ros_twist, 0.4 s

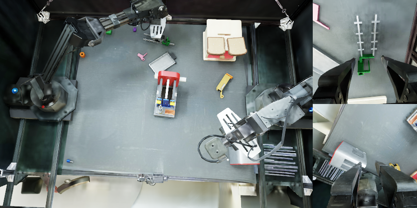R -173 -224 258, -5 7 -100, 82 57 0, 24. L 320 12 42, 0 -2 -100, 100 -7 0, 49. Camera -277 1 1035, 26 2 -97, 4 -100 -1

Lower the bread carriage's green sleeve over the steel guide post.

right_twist: {linear: {x: 0.000, y: 0.000, z: 0.000}, angular: {x: 0.00, y: 0.00, z: 0.00}}
right_gripper: {position: 0.024}
left_twist: {linear: {x: -0.001, y: 0.000, z: -0.020}, angular: {x: 0.00, y: 0.00, z: 0.00}}
left_gripper: {position: 0.050}
